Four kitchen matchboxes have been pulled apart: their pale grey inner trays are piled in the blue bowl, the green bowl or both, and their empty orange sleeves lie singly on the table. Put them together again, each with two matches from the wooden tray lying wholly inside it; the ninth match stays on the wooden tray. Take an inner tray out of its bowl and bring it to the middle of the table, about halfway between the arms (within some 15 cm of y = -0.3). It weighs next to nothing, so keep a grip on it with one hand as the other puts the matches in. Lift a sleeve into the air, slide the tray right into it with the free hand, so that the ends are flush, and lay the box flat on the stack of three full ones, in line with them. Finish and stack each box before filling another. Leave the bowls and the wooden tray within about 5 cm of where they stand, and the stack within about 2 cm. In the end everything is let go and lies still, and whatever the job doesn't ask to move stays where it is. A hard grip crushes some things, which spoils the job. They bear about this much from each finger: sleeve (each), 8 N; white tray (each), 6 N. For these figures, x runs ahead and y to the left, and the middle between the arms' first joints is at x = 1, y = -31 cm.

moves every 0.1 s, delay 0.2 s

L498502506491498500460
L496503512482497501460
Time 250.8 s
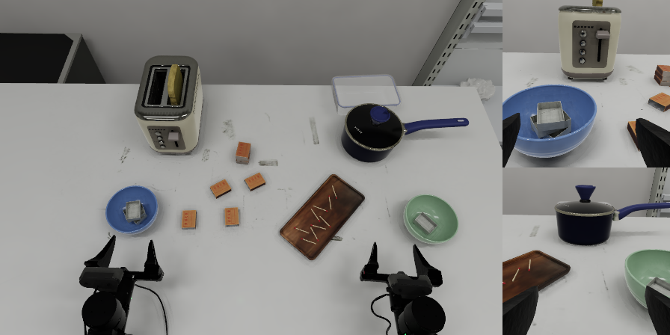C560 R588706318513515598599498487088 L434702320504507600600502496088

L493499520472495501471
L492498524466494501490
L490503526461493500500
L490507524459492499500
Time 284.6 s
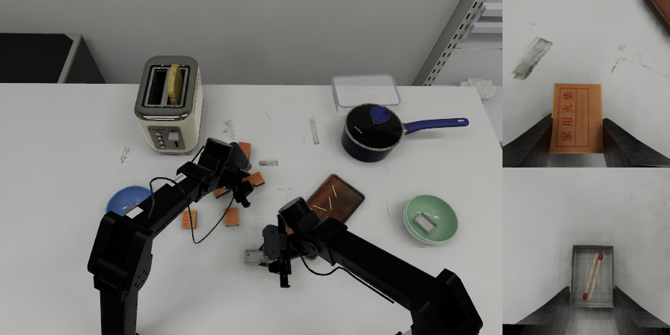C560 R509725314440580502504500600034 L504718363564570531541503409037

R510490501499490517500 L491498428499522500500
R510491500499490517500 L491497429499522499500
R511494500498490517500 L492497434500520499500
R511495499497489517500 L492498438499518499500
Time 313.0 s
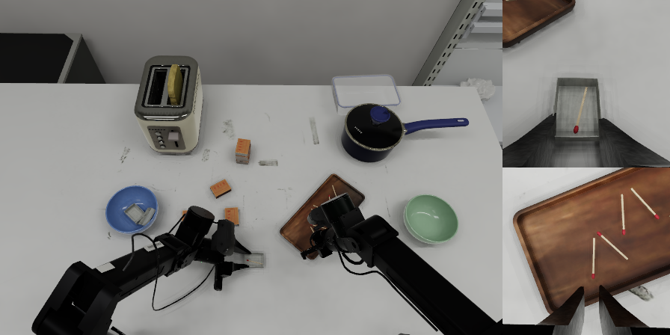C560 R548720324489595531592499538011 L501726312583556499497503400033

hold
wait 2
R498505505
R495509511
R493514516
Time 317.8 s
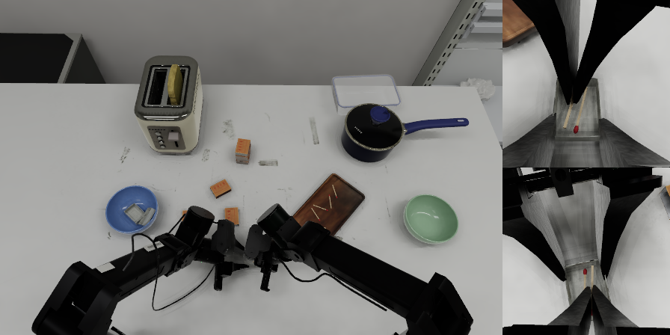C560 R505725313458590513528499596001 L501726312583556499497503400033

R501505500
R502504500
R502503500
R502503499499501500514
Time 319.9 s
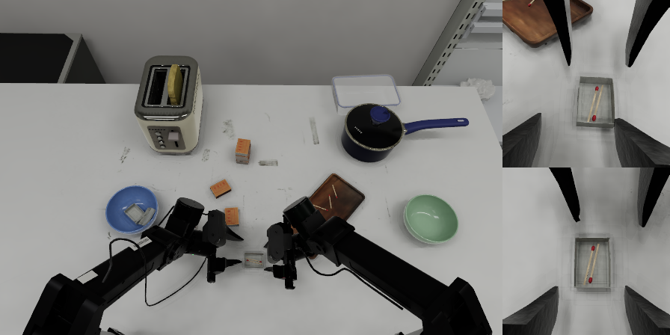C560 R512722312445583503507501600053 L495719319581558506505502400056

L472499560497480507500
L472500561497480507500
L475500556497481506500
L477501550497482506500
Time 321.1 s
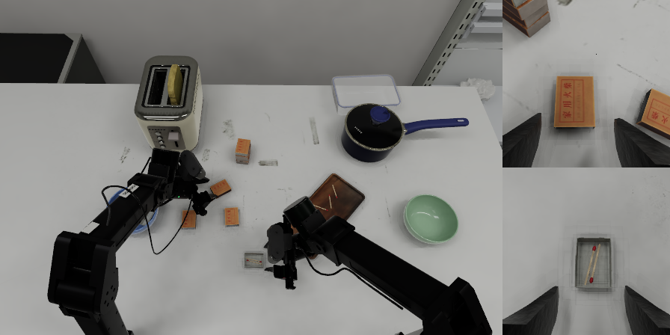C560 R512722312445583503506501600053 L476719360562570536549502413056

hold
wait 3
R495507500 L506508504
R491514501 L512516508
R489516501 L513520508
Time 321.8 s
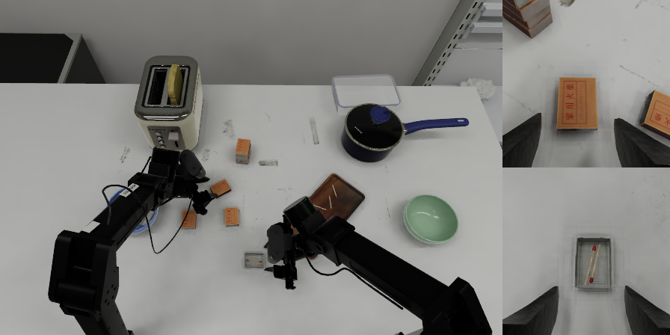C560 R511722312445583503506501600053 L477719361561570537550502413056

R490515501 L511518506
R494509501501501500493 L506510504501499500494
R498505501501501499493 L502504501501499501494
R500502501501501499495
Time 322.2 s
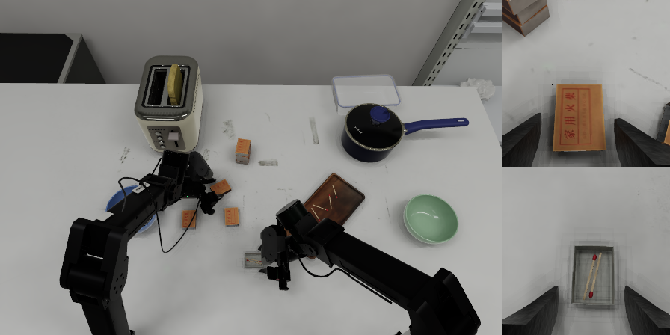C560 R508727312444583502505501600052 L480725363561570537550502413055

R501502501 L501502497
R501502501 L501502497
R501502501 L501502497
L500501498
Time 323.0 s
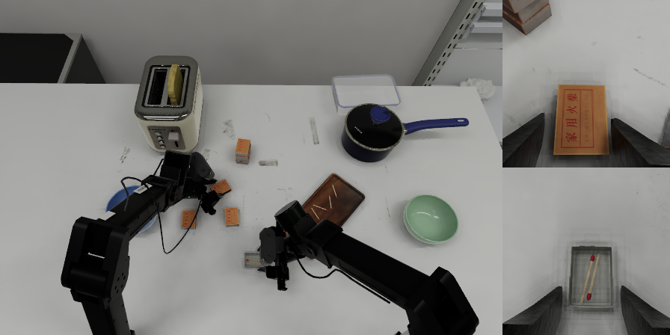C560 R508728313445583503506500600044 L481726364560570538550503414047

hold
hold
hold
hold
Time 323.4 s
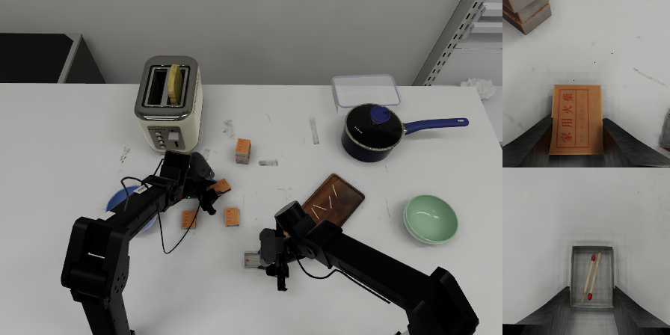C560 R508728312445583503506500600033 L481726363560570538550503414037

hold
R502494500500499501500 L502488496500502500500
R505488500500499502500 L503476492500504500500
R507485501500496508500 L510472473501511500500
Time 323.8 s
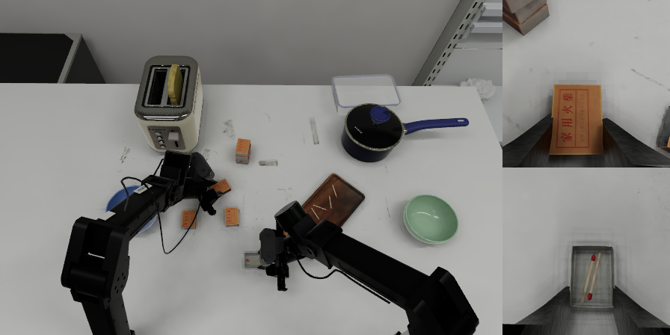C560 R508728312445583503506500600033 L481726363561570537550502413037

R506484501500493514500 L516477456501517500500
R508488501499491516500 L521489441500521500500
R508489501500490517500 L521496437499522501500
R509490501500489518500 L521497437500522500500
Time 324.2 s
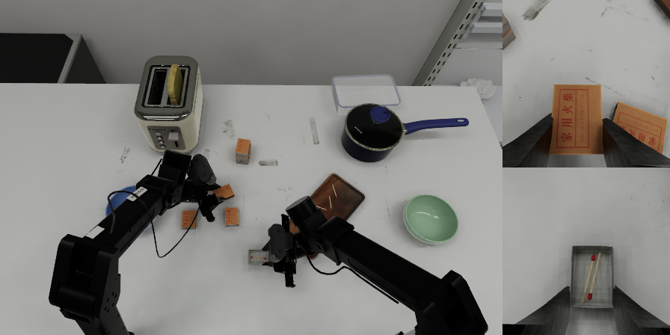C560 R511724314437578500502502600033 L485717352566570528538502407037

R509491501499489518500 L521496437501522500500
R510492501498489517500 L519497443501520500500
R511493500498490517500 L518497449501519500500
R510492501498491516500 L517499467500513500500
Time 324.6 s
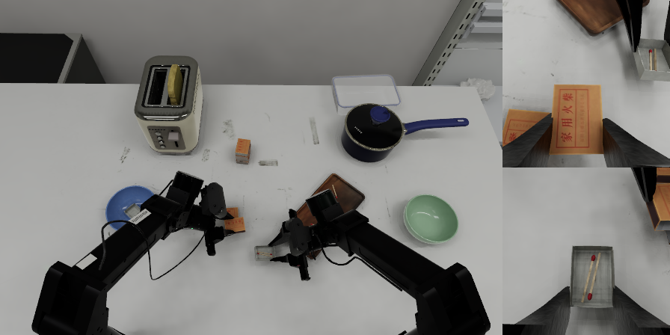C560 R514721315423563492491502600033 L493715328571570509511502401037

R509493501498491515500 L518500479500508500500
R503495501498493511500 L511500492500503500500
R498497500498495508500 L504500498
R497497499499498505500 L500500502
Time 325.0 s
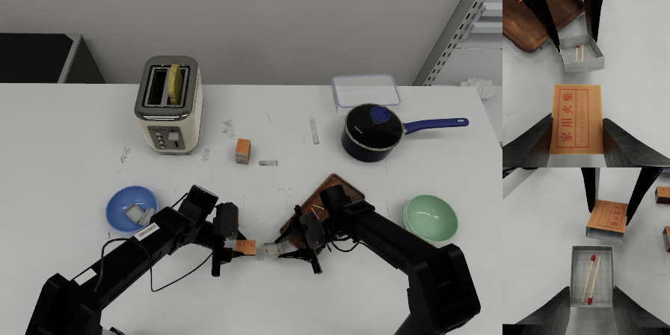C560 R518720317414549483482503598033 L499714316572570498495502400037

R498497498 L500500502
R499497498 L499500502
R500497498 L499500503
R500497498 L500500502
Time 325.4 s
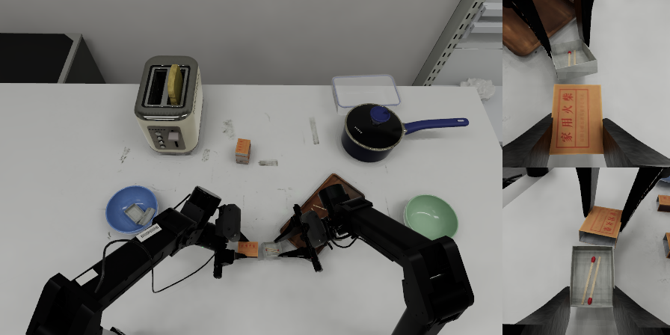C560 R518720317413545480479502598033 L500714316572570497495501400037

R500497497
R500498498
hold
hold
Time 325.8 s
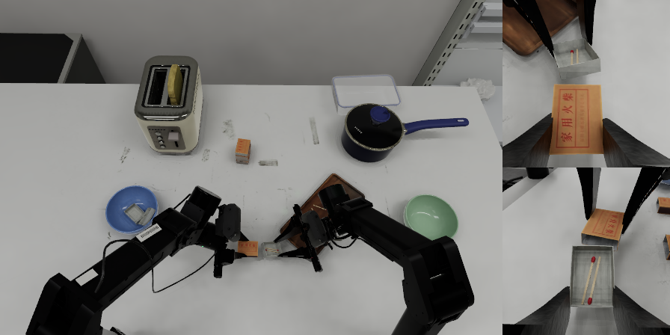C560 R517719317412544480479502598033 L500715316572570498495502400037

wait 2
R497500500500500499500
R494500500
R492501500
R492503502
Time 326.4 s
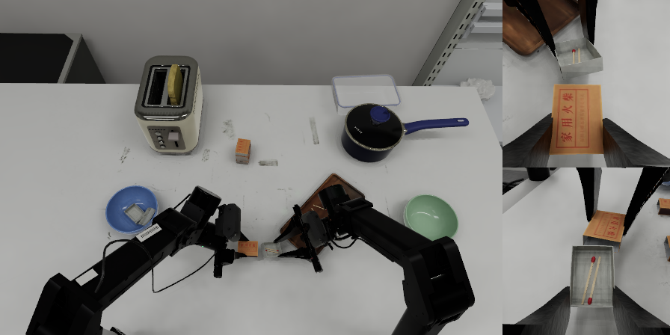C560 R517719316412543480479503598033 L500715316571570498495502400037

R494504503
R496505503
R497506503501500496500
R497505503502500495500
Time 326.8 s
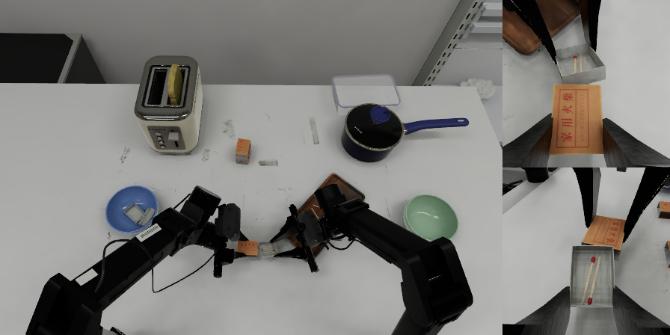C560 R515719317412543480479503598033 L499715316571570498495502400037

R499503505503500490500
R500500506504500486500
R501497506505500482500
R501496505505500481500
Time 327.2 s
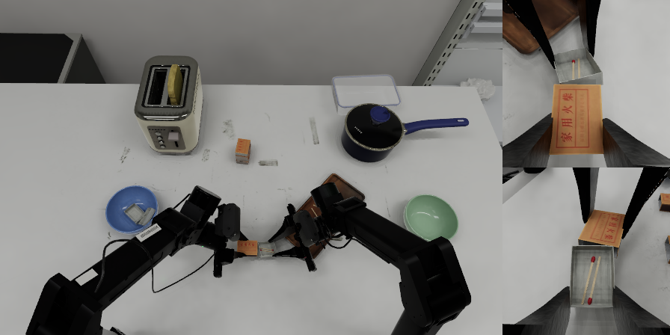C560 R514720317416550480479503598033 L499715316571570499496502400037

R501495504505501480500
R501495503505502480500
R500496501504505483500
R500496500503508487500
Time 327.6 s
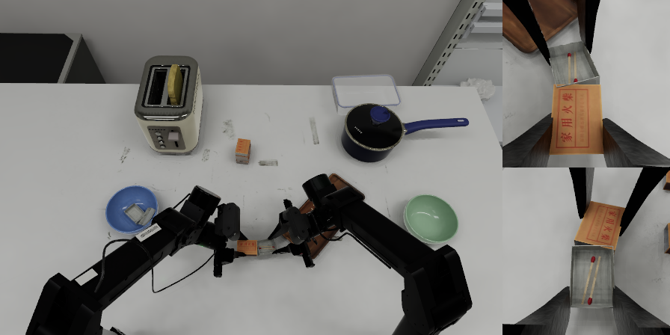C560 R515718319430569483478502598033 L499715317571570499496502400037

R499497500502510489500
R499498500502511490500
R497499499502512492500
R496499498502513494500
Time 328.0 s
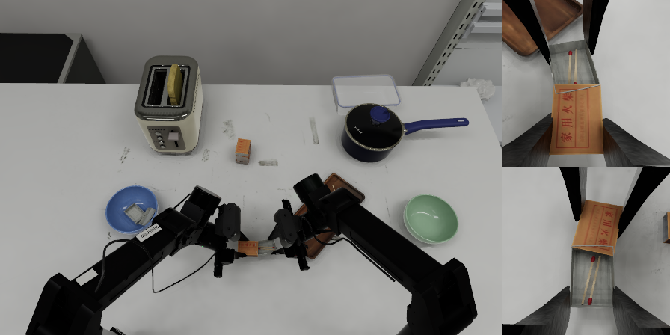C560 R515717318440579489485502599033 L500714316572570498496501400037

R495500498501511496500
R495499498501509497500 L499501501
R496500500500505498500 L499501502
R497500501 L499500502
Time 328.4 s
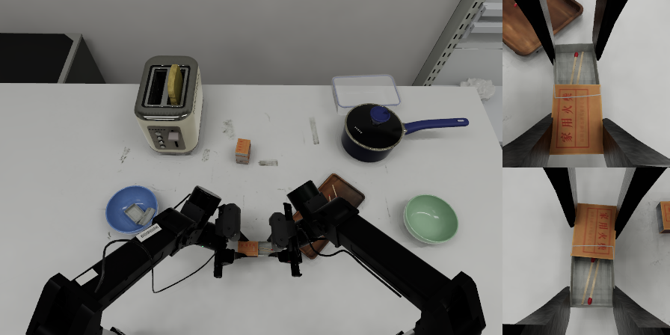C560 R513716316446584499500501600033 L500714316572570497495501400037

R498500501
R498500501
R498500501
R498500501
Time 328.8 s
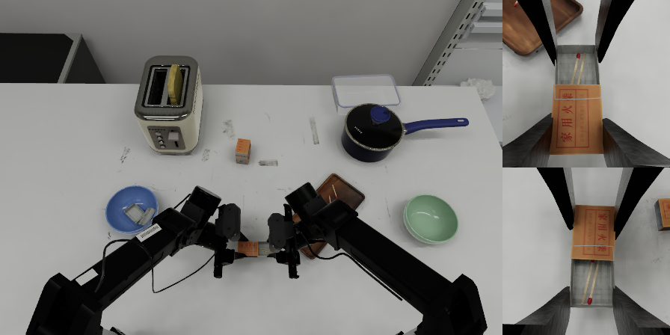C560 R513716316447585501503501600033 L500715316572570497495501400037

hold
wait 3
R495499500
R491500501
R489500501
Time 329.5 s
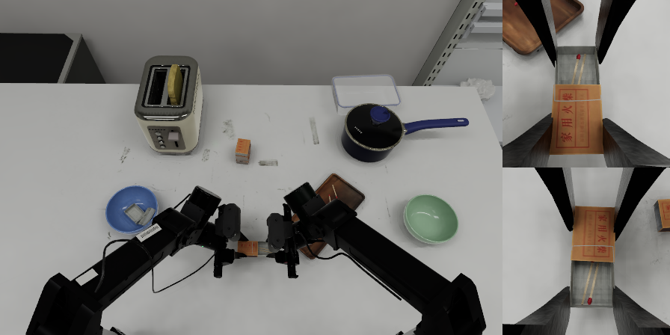C560 R513716316448585501503501600033 L500715316571570498495501400037

R489500500
R493500500500501500508
R497500500500501500508
R500500501500501500506
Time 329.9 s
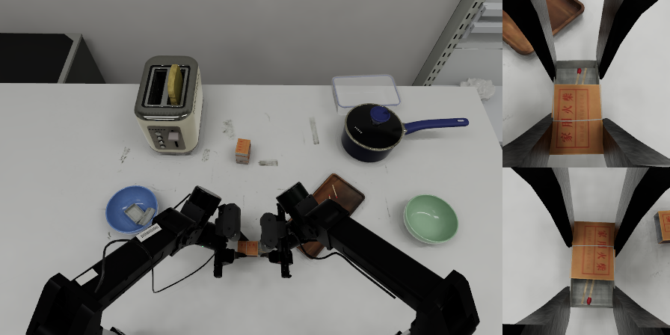C560 R509716316448585501503501600034 L500715316571570498495502400037

hold
hold
L500500498
hold
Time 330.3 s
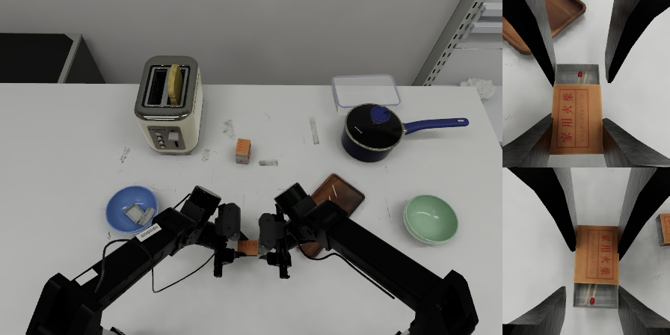C560 R508716316447585501503501600041 L499715317571570498496502400037

R506500501501501504500
R512501501501502508500
R515499500501502511500
R514498499502501512500
R507497499502500508500
R501498499501499504500
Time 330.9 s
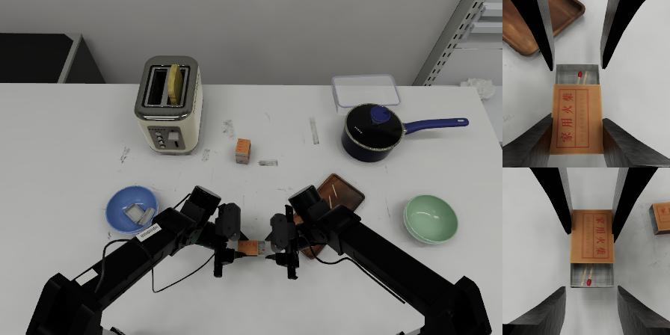C560 R513717316440580503507501600041 L500714316572570498496502400037

R497498499500498501490
R497499498500499500490
R493500498500499500494
R490500499
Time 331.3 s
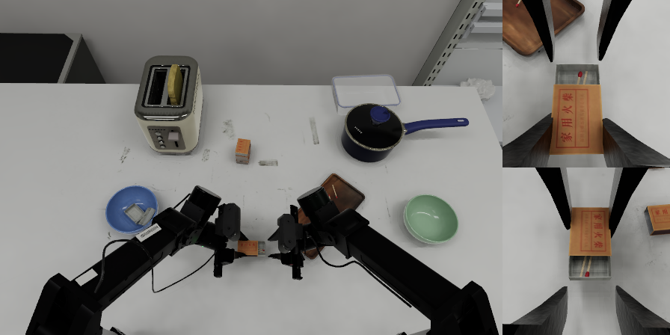C560 R513716317436577504507500600035 L500714316572570498496502400037

R492500500
R494499501
R494500501
R492500501
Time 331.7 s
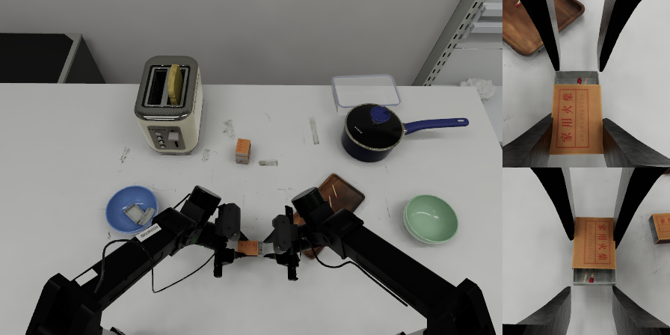C560 R511716316436577503506500600032 L500714316572570498496502400037

R494500501
R496500501
R497500501
R496500501
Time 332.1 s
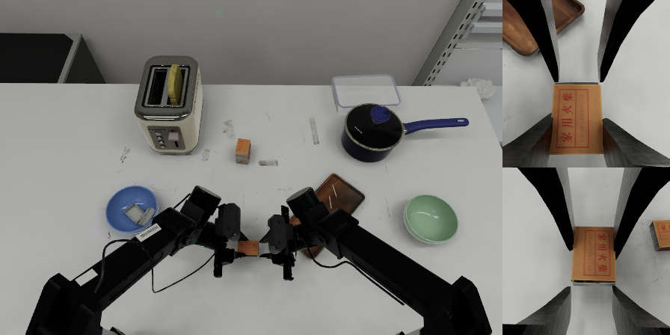C560 R508716316436577503506500600032 L500714316572570498496502400037

R496500501
R497500501
R498499500
R498499501
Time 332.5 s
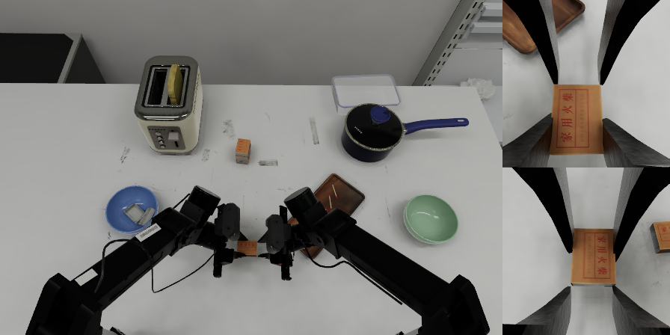C560 R507716316436577503506501600032 L499715316571570498496501400037

R498499501
R498499501
R499498501
R499499500
hold
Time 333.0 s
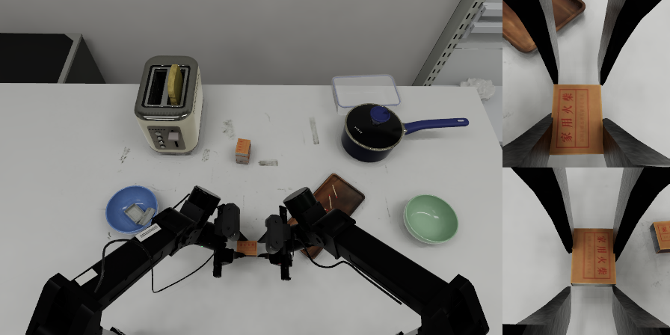C560 R507716316437577504506500600032 L499715316571570498496501400037

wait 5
R514497502500502499500 L496495509500494499500
R529494504500503496500 L490490519500487500500
R552499511498507490500 L489490537500475501500
R566508516496509485500 L490494552500465502500
R573512521496511482479 L493494561501459502500
R573513521496511482479 L493494564500457502500
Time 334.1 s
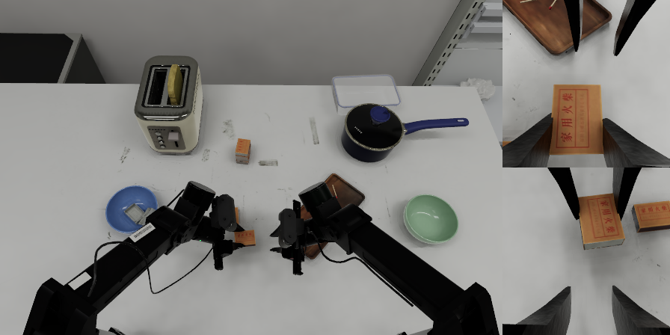C560 R518714321440580508513499599032 L498711324572569511513502401037

R567513518495510483488 L493494565500457502500
R563513515494509484500 L492495563500457502500
R549510510494506487500 L491495562500456502500
R539509506494505490500 L490494562500456502500
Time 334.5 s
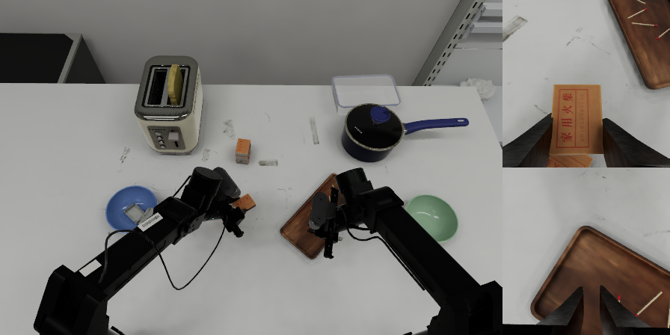C560 R542717331457589514527498596012 L498709346557570543558502419037

R522506499495502494500 L489495558500459502500
R512505494496501496500 L487497552499461502500
R505503493496500497500 L486499539499468503500
R505503493496500497500 L487501529499475503500
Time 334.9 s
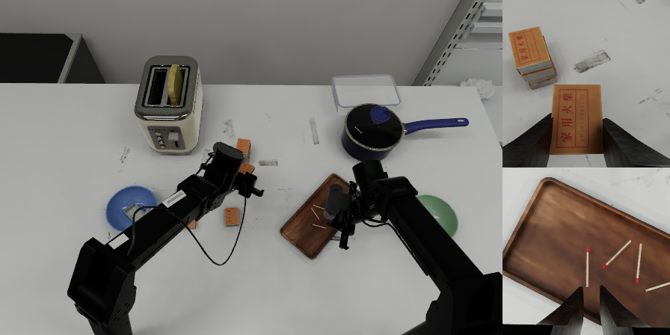C560 R553719335466593514533498594012 L499706367531569565589502455037

R505503493496500498500 L488502516499485504500
R505503493497500498500 L489503507500492504500
R504503495 L490502502500495504500
R503502497 L491501503501496503500
